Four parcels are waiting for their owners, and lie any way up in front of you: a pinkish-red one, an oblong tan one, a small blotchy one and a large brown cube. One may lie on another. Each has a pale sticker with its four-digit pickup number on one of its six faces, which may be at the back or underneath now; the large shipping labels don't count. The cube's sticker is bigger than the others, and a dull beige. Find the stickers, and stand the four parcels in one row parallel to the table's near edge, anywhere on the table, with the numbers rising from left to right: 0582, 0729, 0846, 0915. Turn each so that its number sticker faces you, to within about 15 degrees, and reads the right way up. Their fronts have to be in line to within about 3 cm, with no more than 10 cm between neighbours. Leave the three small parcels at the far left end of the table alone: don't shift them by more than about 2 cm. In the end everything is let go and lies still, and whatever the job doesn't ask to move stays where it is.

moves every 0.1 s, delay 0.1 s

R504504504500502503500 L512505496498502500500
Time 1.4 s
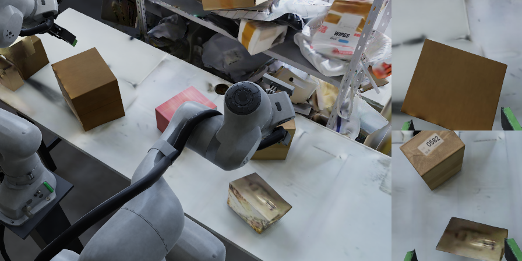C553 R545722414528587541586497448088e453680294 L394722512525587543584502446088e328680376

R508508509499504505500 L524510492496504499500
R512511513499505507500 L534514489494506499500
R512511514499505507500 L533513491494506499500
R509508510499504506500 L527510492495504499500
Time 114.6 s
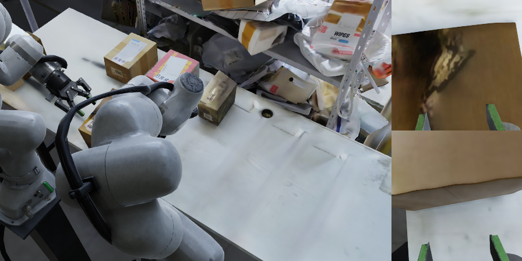C553 R469778451470594517551501586063e464655342 L404785489572555458550501586062e358653444

R502502498
R503502499
R502502499
R502501499
R502501499
R502501500
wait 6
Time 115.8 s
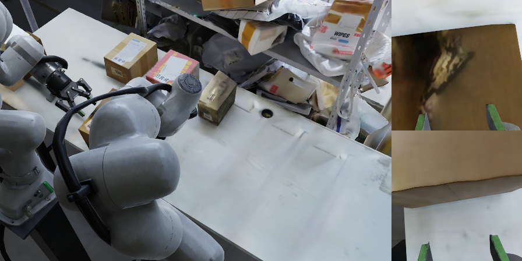C553 R470778451471594517551500586063e464655342 L404786489572555458550501586062e358654445

hold
R498511500 L502510498
R497521501 L504520497
R491529505 L511528493501499499500
R487528510 L516528491
R483519512 L517518490
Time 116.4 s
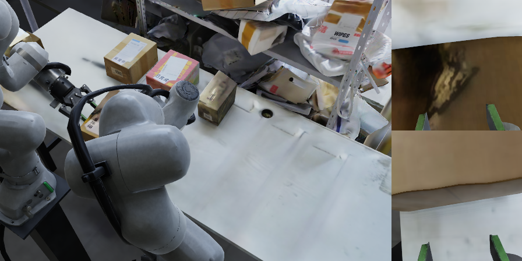C553 R467787452471594517551500586063e469654349 L407794487573554458550501587062e359655451

R483512511 L516510491
R487504509 L514502493
R489503507 L511501493
R494501505 L507500495
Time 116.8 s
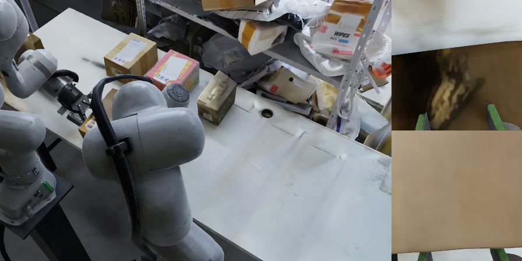C553 R461792455471594517551500586063e475654358 L413797484573554458550500587062e362656454

R496501503 L505499497
R495500503 L507499495
R491500505 L511499493
R488498507 L513496491
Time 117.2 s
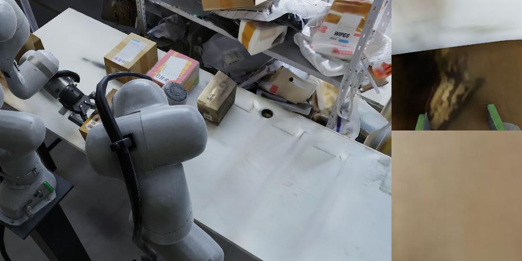C553 R460792456472594517551500586063e476654359 L414797484573555459550500587062e362656453

R485496508 L515494490
R485489508 L515488490
R485483507 L514482489497501498500
R486478506 L511479491497501497500
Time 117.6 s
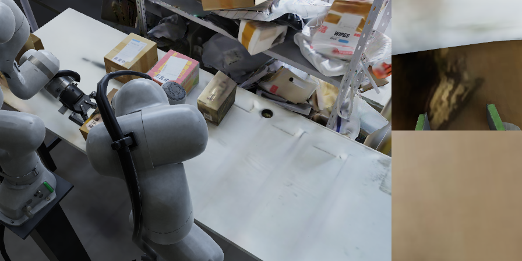C553 R461791456474595517551499586063e475654358 L415796484572557460549499587062e362655449

R487477504 L507479493497501497500
R486485505 L506487493498501498500
R487492505 L507492493
R488496505 L508495493
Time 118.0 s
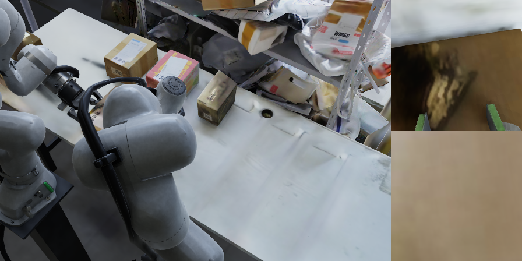C553 R461787456473595517551499586063e471654353 L415792484572556459550499587062e361654445

R489495505 L508495493498500498500
R489495505 L508495493498500498500
R489495505 L508495493498500498500
R489495505 L508495493
R489495505 L508495493
R489495505 L508495493
R489495505 L508495493
R489495505 L508495493
R489495505 L508495493
R489495505 L508495493
R496488508 L520487493
R503481510 L532480492499500500500
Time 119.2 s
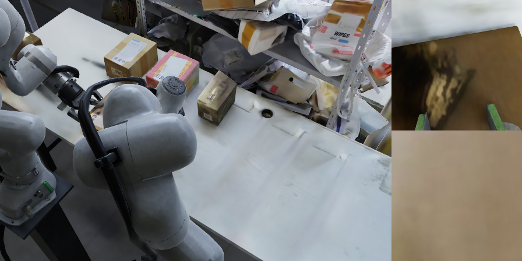C553 R461787456473595517551499586063e470654352 L415791484572557459550499587062e361653443

R514471511 L544470494499501501500
R516466511 L546467494499501501500
R518462512 L549464495499501500500
R520462512 L551463495499500501500
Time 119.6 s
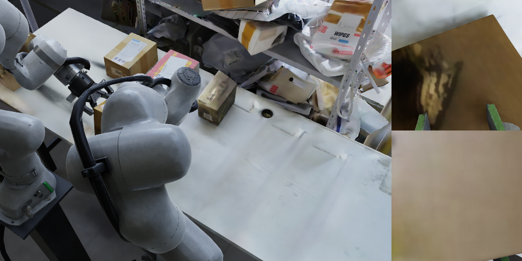C553 R475776458474595517551499586063e468654349 L429781486569561460551499586062e362652434

R522462511501501503500 L553461495499500501500
R522461511501501503500 L552462495499501501500
R521461511501501503500 L552462496499501501500
R521462512500501503500 L552462497500501502500
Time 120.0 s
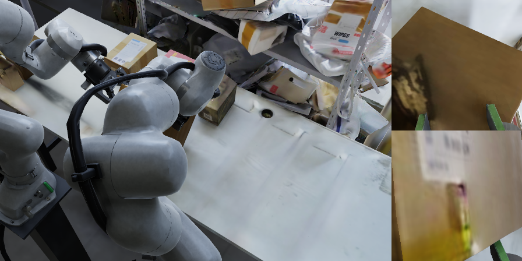C553 R490765460474595518552498586063e467654346 L444769487566564461551499586062e362652427

R518468512500501503500 L548467495500500502500
R514474511500500503500 L544474495499500501500
R510480511501500504500 L539479494499501500500
R513486512501500504500 L542484495499501501500
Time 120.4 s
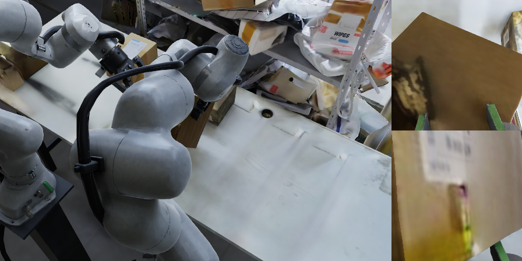C553 R504755461475595517552499585063e470654348 L458759489563568463551499586062e363652426

R517490512501501503500 L546488496500500502500
R517494512 L546492496500500501500
R517494512501501503500 L546493496499501501500
R516494513501500503500 L545493496499501501500
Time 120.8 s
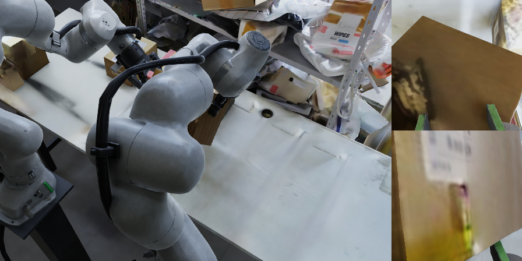C553 R517753462475595518553498585063e476653352 L471758491561571464552499586062e368653432

R517495512500500503500 L546492496500500502500
R518495512500501503500 L545493496500500502500
R518495513501501503500 L545492496500500502500
R517495513501501503500 L545492496
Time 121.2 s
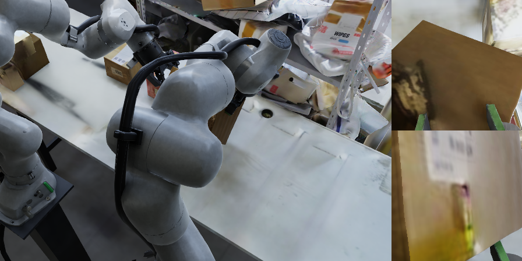C553 R531753464475595517553499585063e484653357 L485757493557575465553500585062e373654440

R518496513501500503500 L546493496500500501500
R518495513500500503500 L546493495500500502500
R518495512501501503500 L546492496501500502500
R518495512501501503500 L545493495500500501500
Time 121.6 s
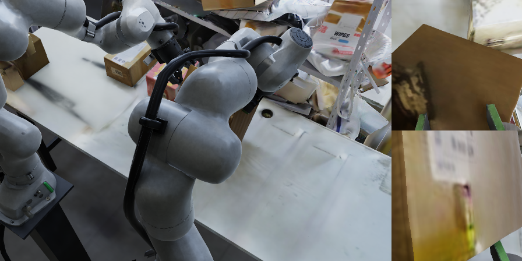C553 R545753465475595518554498584063e494654361 L499757495553578467553500585062e379658449

R518495513501500503500 L545494496500500501500
R518495513 L546495497501500501500
R518496514500501503500 L547497498501499501500
R518496514500501503500 L547498498501499501500
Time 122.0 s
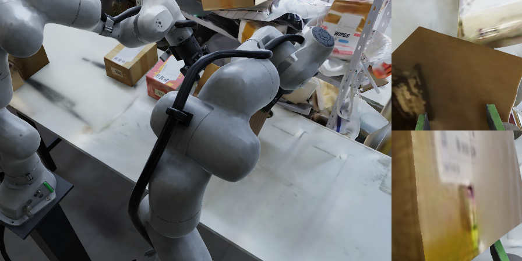C553 R559753467475595518554498584063e503656364 L513757496550580468554500584062e387663456

R517496513500501503500 L545498497501500501500
R516504513501501504500 L544506497500500501500
R514511514501500503500 L542514496500499501500
R511514514 L540518497501499501500
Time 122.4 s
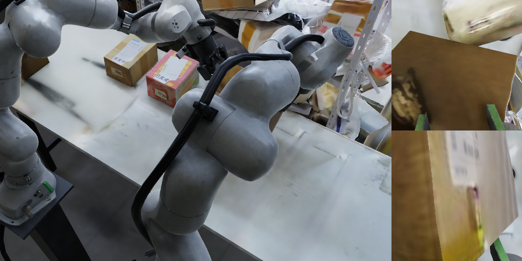C553 R572755468474595518555499584063e512660368 L526758498547583469555501584062e395669462

R500500500500500500500 L500500500500500500500
R500500500500500500500 L500500500500500500500
R493497502 L491494498
R498503506 L500497495
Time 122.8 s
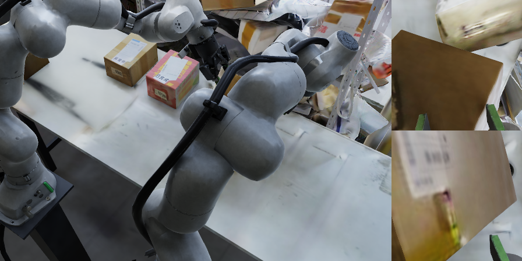C553 R574758469474595518554499584063e516661369 L526760500546583469554501584062e397671464

R500501502 Le499499499
R499496501
R498498500
R498499500
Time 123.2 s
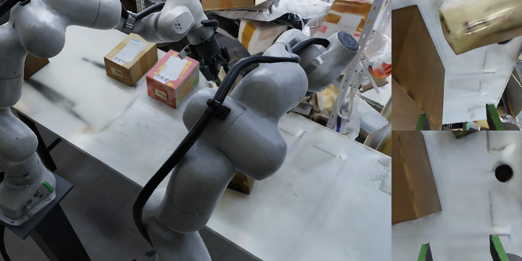C553 R574759470473595518554499584063e517662370 L526759499546583469554501584062e396670463

hold
hold
hold
hold
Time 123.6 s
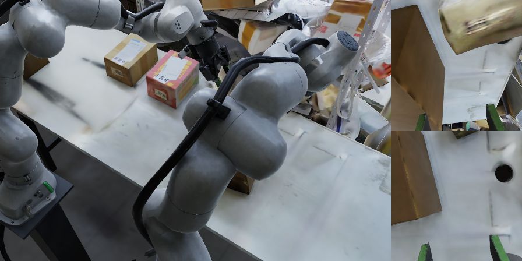C553 R574759470473595518554499584063e517662370 L526759499546583469554501584062e396670463

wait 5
R496503510501498501500 L497505506500498501500
R492505520503496501500 L493511511501497502500
R489511530504495502500 L489517517502496503500
R489513532505495502500 L489518517502495504500
R493510523504496501500 L492513512501496503500
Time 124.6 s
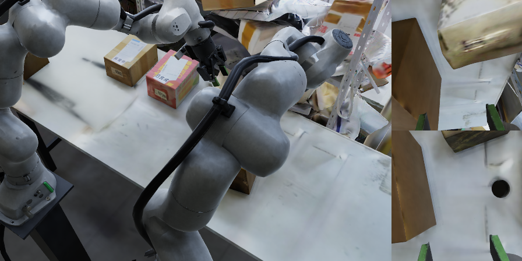C553 R569761478470593520549497587063e519664373 L523764504545585473550501587062e396670464

R494512521503496501491 L492512512501497503491
R492517523503496501491 L491515515502496503491
R491521527504496502494 L489518518502495503494
R492523527504496501489 L490518517502495503489
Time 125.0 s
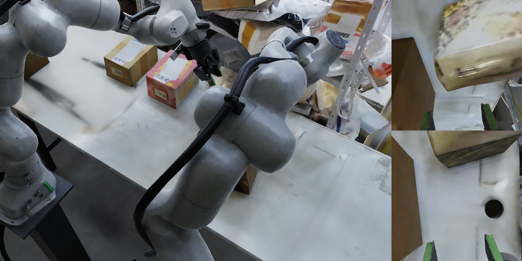C553 R565767487467592522544494589053e523669378 L518769510544587476545502589053e396671465

R493519525504495501489 L490516516502495503489
R491519526504496501489 L490516517502495503489
R492521526504496501493 L490517516502495503493
R493521525505495501500 L489517517502495503500
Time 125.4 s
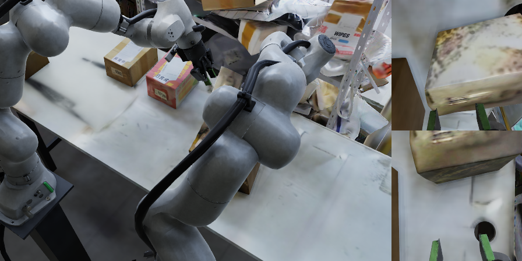C553 R561776497463590525539490592042e528675384 L514776516542589481538501592041e396672466

R493520525504496501500 L490516516502495503500
R493519523503497501500 L491515514501496503500
R494515519503497500500 L493513512501497502500
R496512517503497500500 L494511511501497502500
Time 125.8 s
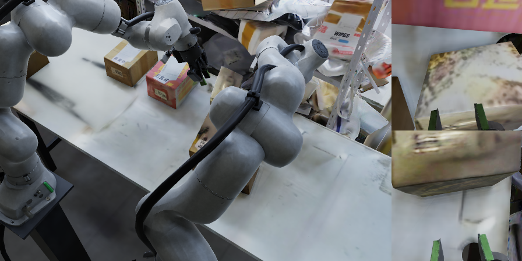C553 R557784507460588527534486593040e532682389 L510782522540591485532501595039e397673468

R498511513503498500500 L496508510502497501500
R500505508 L498505505
R499504507 L498504504501499501500
R498504507501499500500 L498505504
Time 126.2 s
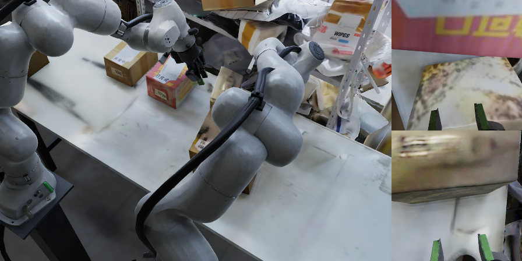C553 R556788511459587529532484593040e534686392 L508785525540591488529500596039e397674469

R498506508 L497505505500499501500
R500506507501498500500 L499505504500498501500
R500504506 L499504505
R499504506501499500500 L498504505501499501500
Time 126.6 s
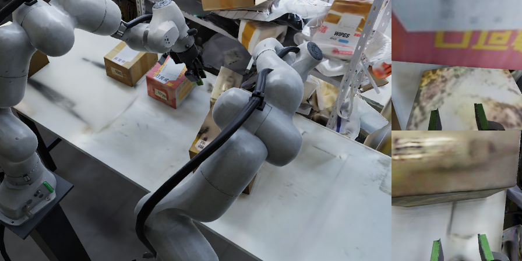C553 R555790513459586529530483594040e534688393 L507786527539591489527500596039e398675469

R499505506 L498504505
R500503505 L500502503
R501501503 L501502501
R502500501
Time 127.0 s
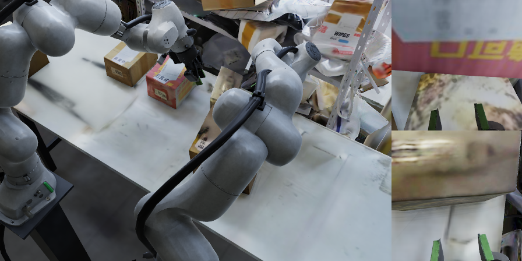C553 R554791515458586529530482594040e534690395 L506787528539592489527500596039e398675470

hold
hold
hold
R499511501 L503511500
R496520502 L504521500
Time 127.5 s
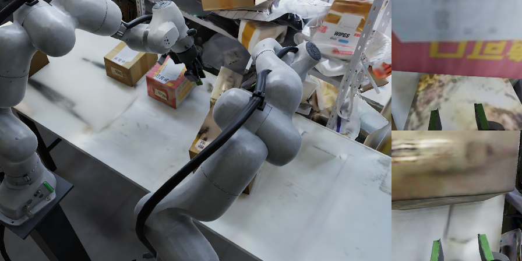C553 R554791515458586529530482594040e534690395 L506788528538592490527500596039e399676470

R490528505 L511529498
R485526507 L517528497
R482516507 L520518495
R483509506 L519511497
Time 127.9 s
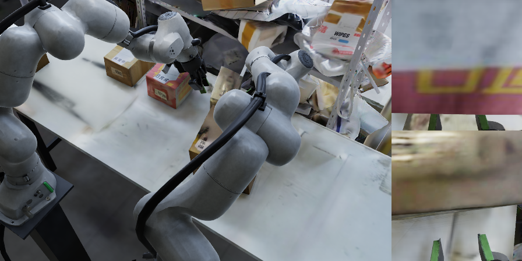C553 R549801517458586529530482594040e535694397 L511799526538592489527500596039e403682473

R486503504 L514503498
R488501503 L512502498
R491499502 L508501498
R493498502 L507500498
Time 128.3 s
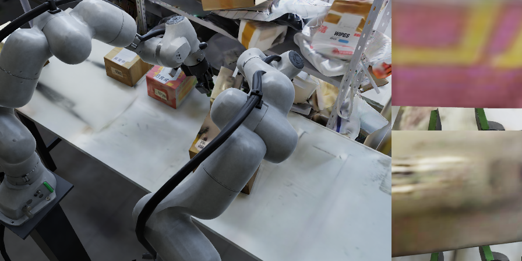C553 R544803518459586529529482594040e533694399 L516801525538592490527500596039e407685473

R491498503 L509500497
R489498503 L511500497
R486494500501502501500 L507495496500502499500
R483490497501504501500 L503490494500504499500
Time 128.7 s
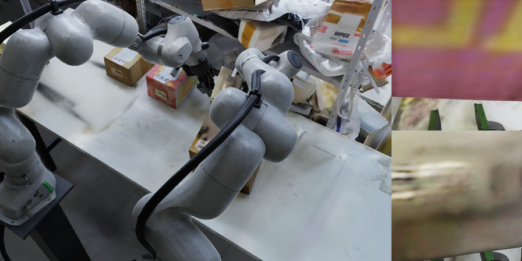C553 R544803518460587530530482594040e533692399 L517801525537592490527500596039e407686473

R477490493501507502500 L497491492499508499500
R474493491500509502500 L495493491499510499500
R479497495501506502500 L499497492499506498500
R481498496501505501500 L501497492500505498500
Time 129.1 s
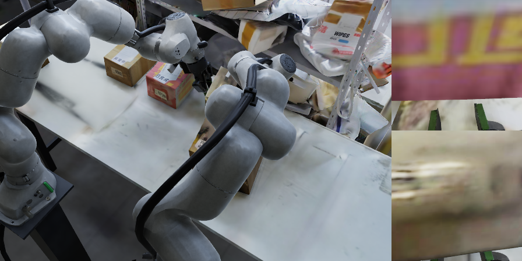C553 R539801515463587534540482590040e530686396 L514800524535593486537500593039e405684473

R482497496501505502500 L502495491500506498500
R480496496501506502500 L500496491499506499500
R481496498501505502500 L501496492499504499500
R485496500 L504496492499503499500
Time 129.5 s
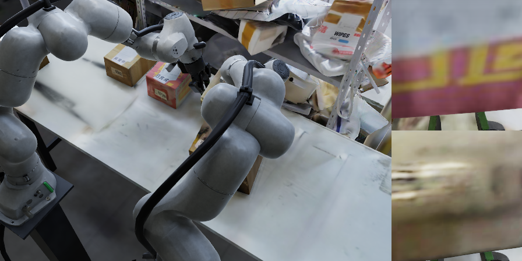C553 R536802512466586537547482586040e528683394 L511800523534593484544500590039e404684474

R487499500501501501500 L504499492
R488500501501502501500 L504501493499502498500
R488502500 L503502494499503498500
R489502500500502501500 L503502494499503498500
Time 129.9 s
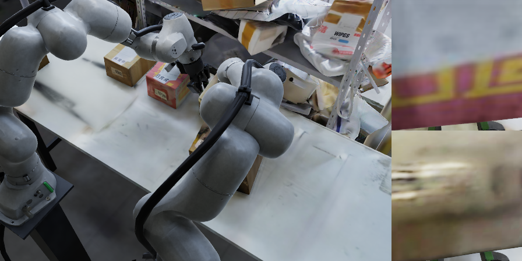C553 R534803510467586538550481585040e527681393 L510801523533593482547500588039e403683474

R491500501 L504500494
R491499501 L505500494
R492499502 L505499494
R492499502 L505499494
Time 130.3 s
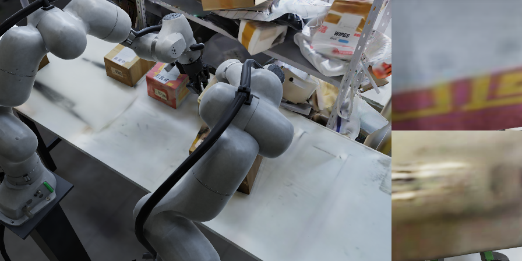C553 R534803510467586539551481584040e527681393 L509801523534592482549499587039e403683475

R492499502 L505499495
R492499502 L505499495
R492499502 L505499495
R492499502 L505499494
R492499502 L505499494
R492499502 L505499495
R492499502 L505499495
R492499502 L505500494
R492499502 L505499494
R495500500 L502499496
R498500498 L499499498
R504497495 L492495502
R511494491 L486492506
R511484492 L486483505
R506478495 L492478501
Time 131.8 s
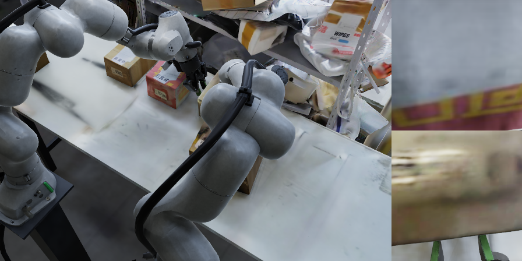C553 R537802508467586539551482584040e527680391 L506799525534592482549499587039e401682475

R499477499 L499477497
R498481499 L499481498
R501479494 L498485494
R504474489 L497485489
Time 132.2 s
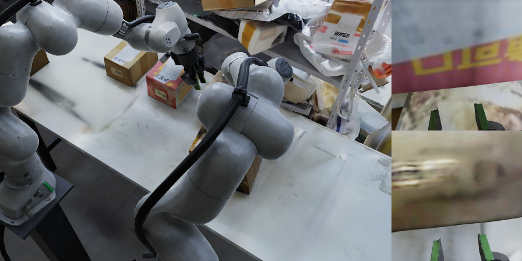C553 R537793507467586539551482584040e525675388 L505791525534592481549499587039e398677472

R506467485499500501500 L497483484499499499500
R505467484498499500500 L496482484
R503474489 L497485488
R503475488 L497487487
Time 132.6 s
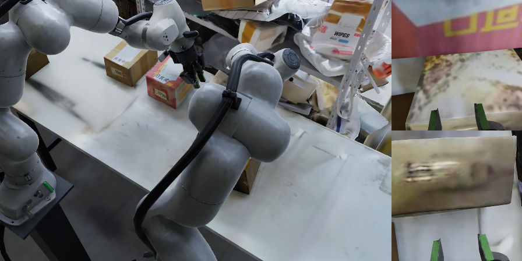C553 R540780502467587537550483585040e520669382 L504784519535592481548500588039e395673468

R505473486499500500500 L497488485499499499500
R506467484498499500500 L496486482
R506467482 L496489485499500498500
R507471482498499500500 L497493487
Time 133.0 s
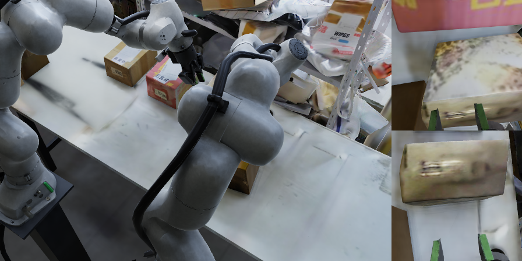C553 R542769497467588535549484586040e515664376 L504778514536591481548500588039e392669464

R509473480 L498496490
R510479475497499500509 L497494486500499499509
R512485471497499500509 L497493481499499498509
R513489469497498500507 L495495479499499498507
